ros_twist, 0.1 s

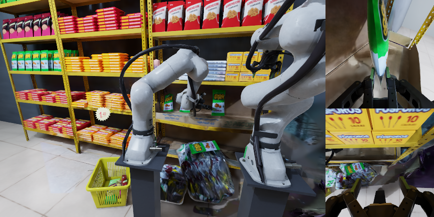R 348 -365 935, 47 0 -88, -3 -100 -2, 91. L 593 -123 634, 23 -92 -31, -91 -32 27, 29. Camera -731 19 1032, 93 22 -29, 23 -97 -1

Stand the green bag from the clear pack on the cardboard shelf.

right_twist: {linear: {x: 0.000, y: 0.000, z: 0.000}, angular: {x: 0.00, y: 0.00, z: 0.00}}
right_gripper: {position: 0.091}
left_twist: {linear: {x: 0.031, y: -0.046, z: -0.024}, angular: {x: 0.13, y: -0.03, z: -0.02}}
left_gripper: {position: 0.028}
